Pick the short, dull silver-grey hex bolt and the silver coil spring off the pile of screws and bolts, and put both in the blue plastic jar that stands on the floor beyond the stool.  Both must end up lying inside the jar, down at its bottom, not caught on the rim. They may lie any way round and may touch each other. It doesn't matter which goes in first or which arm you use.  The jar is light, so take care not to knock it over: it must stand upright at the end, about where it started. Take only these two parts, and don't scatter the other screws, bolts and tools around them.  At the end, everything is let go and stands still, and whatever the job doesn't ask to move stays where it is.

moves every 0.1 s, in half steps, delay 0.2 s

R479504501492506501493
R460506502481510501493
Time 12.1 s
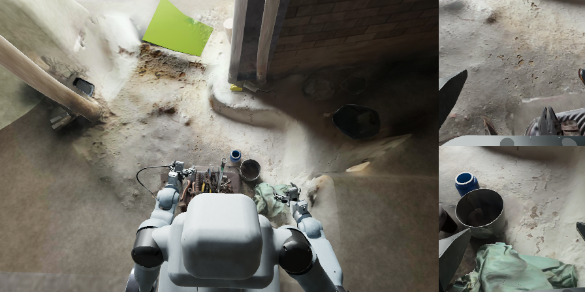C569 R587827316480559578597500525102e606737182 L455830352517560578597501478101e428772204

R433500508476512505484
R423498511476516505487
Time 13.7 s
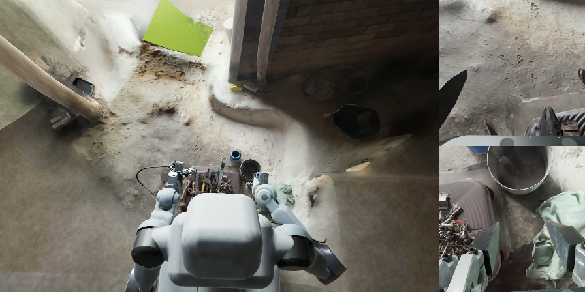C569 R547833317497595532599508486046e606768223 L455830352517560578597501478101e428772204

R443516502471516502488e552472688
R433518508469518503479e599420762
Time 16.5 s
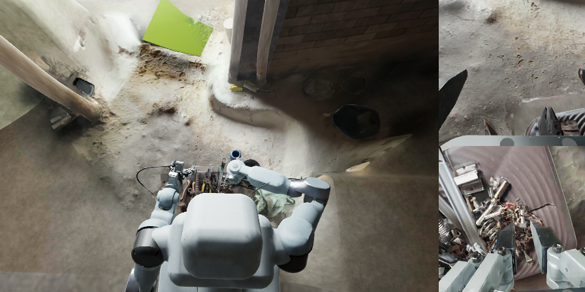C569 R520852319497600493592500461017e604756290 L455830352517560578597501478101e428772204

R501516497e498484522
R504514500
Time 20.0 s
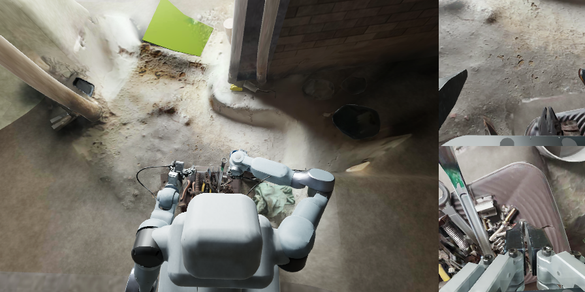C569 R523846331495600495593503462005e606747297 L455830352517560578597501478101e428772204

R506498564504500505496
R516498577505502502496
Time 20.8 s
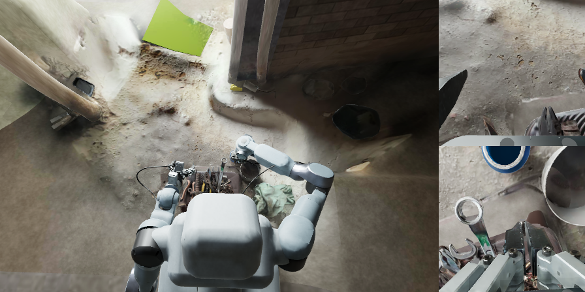C569 R528846354491600500592508463005e603744302 L455830352517560578597501478101e428772204

R508516561506500504496e479514506
R509520559
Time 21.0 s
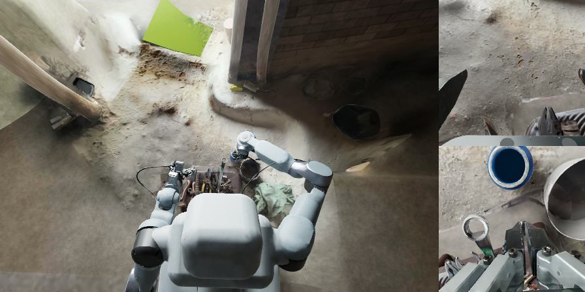C569 R529846360491600502592509463005e602744303 L455830352517560578597501478101e428772204

R508514544503502501496
R503520526
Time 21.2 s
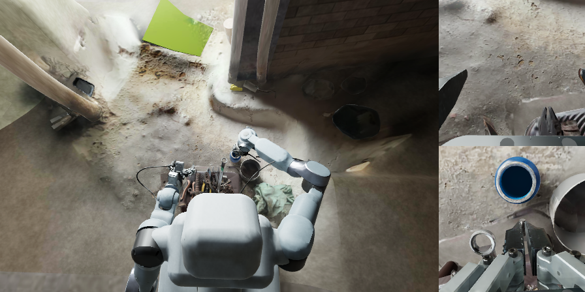C569 R530848365489599503592511463005e600745304 L455830352517560578597501478101e428772204

R501528515
R496528508
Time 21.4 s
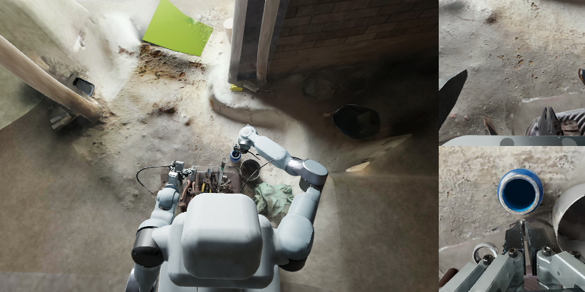C569 R530850369489599504592512463005e598746305 L455830352517560578597501478101e428772204

R498524505
R498520505
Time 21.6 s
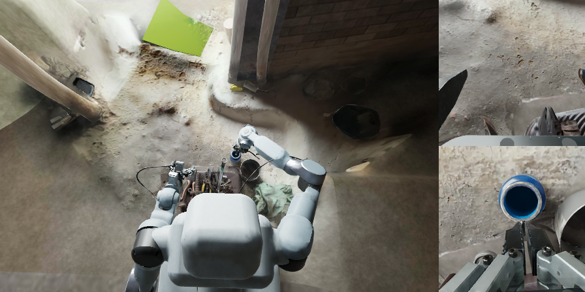C569 R530852371489599505592512463005e596747305 L455830352517560578597501478101e428772204

R499518503
R499516503
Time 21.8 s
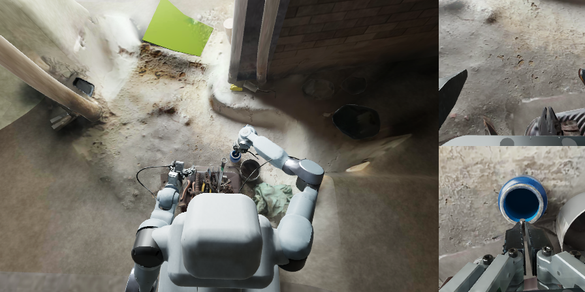C569 R530854371489599505592512463005e595747305 L455830352517560578597501478101e428772204

R499514503
R497514503
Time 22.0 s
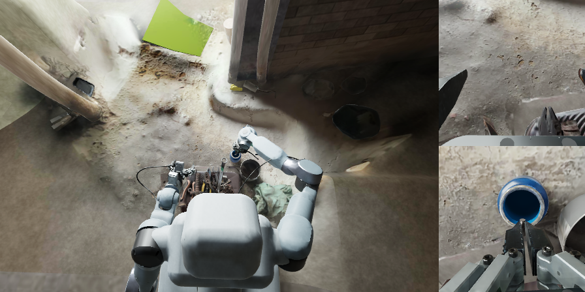C569 R530856371489599505592512463005e594748305 L455830352517560578597501478101e428772204

R496512501
R498506501
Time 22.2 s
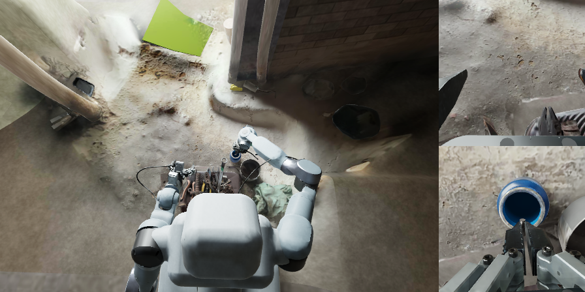C569 R530857372489599505592512463005e593748306 L455830352517560578597501478101e428772204

Re498492507
Re498492507
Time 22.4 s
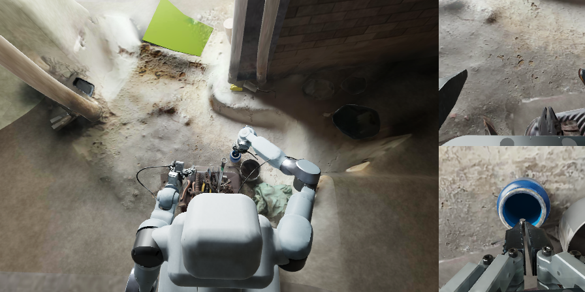C569 R530858372489599505592512462005e593748306 L455830352517560578597501478101e428772204

hold
R500498504
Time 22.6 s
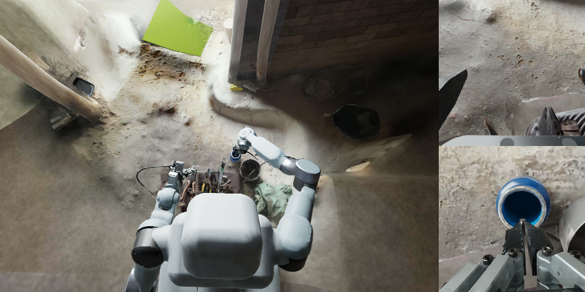C569 R530859371489599504592512463005e593748306 L455830352517560578597501478101e428772204

hold
hold
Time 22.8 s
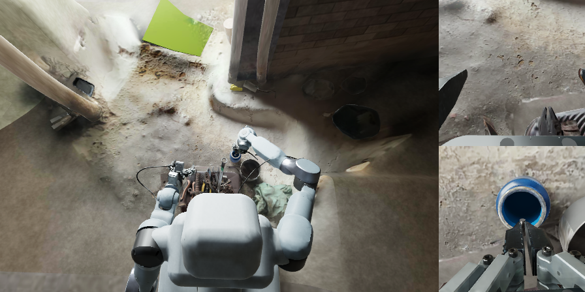C569 R530859372489599504592512463005e593748306 L455830352517560578597501478101e428772204

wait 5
R499516503
R500534506
R503544503
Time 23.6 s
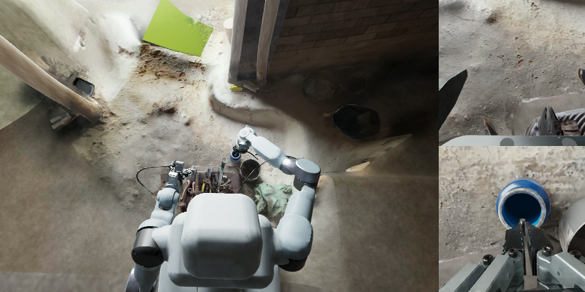C569 R530859372489599505592512463005e592748307 L455830352517560578597501478101e428772204

R504546499
R503528497
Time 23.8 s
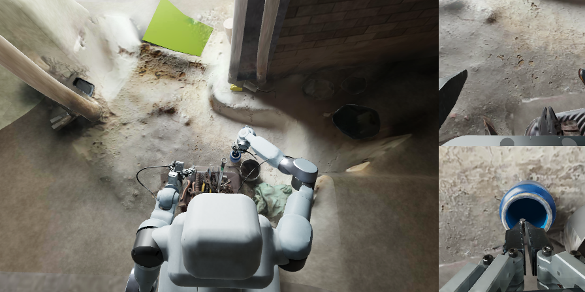C569 R529862373488599505592513463005e590749307 L455830352517560578597501478101e428772204

R500524496
R500526500
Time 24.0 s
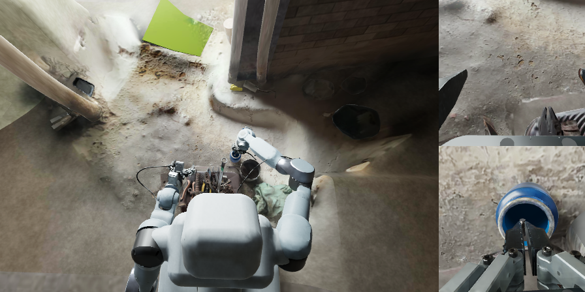C569 R529866373489599505592512463005e588750307 L455830352517560578597501478101e428772204

R499528496
R503518497
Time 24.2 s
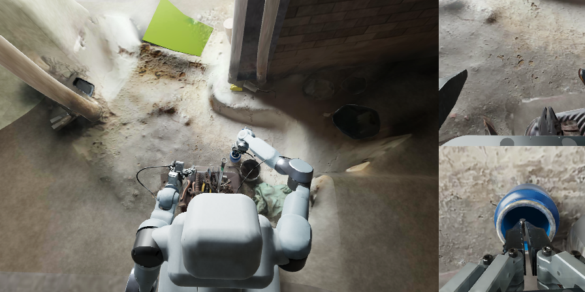C569 R529868374489599505592513463005e586751307 L455830352517560578597501478101e428772204

R503514497
R501516497e492496507
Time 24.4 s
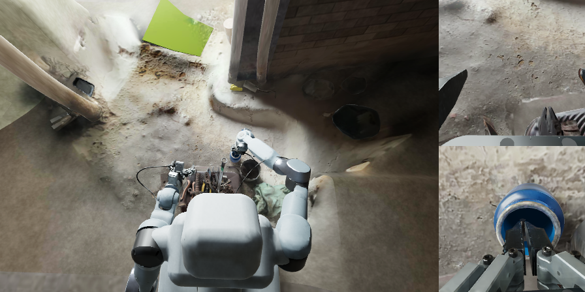C569 R529870374489599505592512463005e585752307 L455830352517560578597501478101e428772204

R499518496e490496508
R502516499
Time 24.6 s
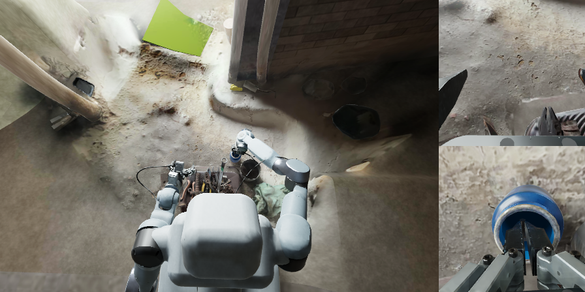C569 R529872374488599505592513462005e584752308 L455830352517560578597501478101e428772204

R501514502
R502512499
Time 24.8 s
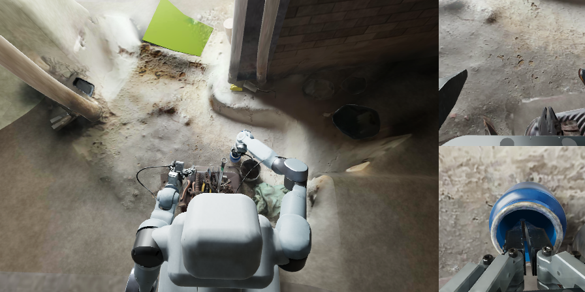C569 R528873373489599505592512463005e583752308 L455830352517560578597501478101e428772204

R503508497499500498514
R503504497499500498508
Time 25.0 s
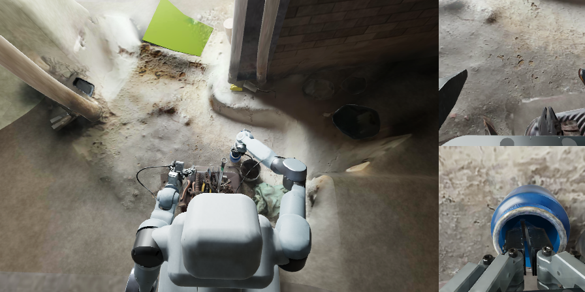C569 R528874374489599505592512463005e582752308 L455830352517560578597501478101e428772204

R500502496500500500505
hold
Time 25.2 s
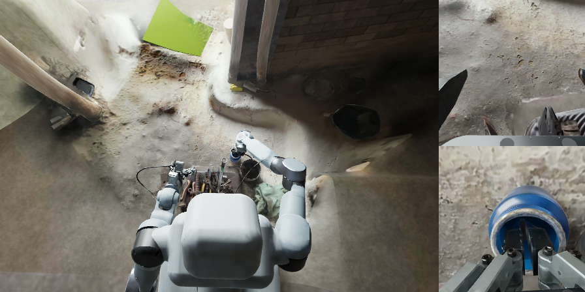C569 R528875374489599505592512462010e581752308 L455830352517560578597501478101e428772204

R501502497
hold
